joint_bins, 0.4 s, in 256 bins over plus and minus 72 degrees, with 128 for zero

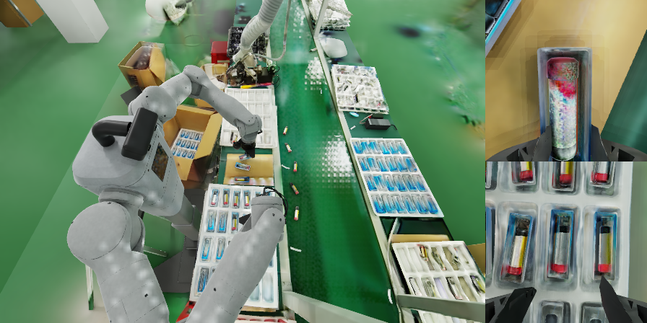R joints -4 -36 4 -113 17 57 74, 366 -109 204, 1 21 -98, 100 -3 0, 45. L joints 53 -21 -28 -107 34 -31 -71, 327 294 23, 0 1 -100, -34 94 0, 25. Camera 307 -283 917, -1 52 -86, 100 0 -1

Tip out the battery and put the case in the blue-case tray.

127 128 129 128 130 127 126 136 124 129 126 126 117 129 120 45
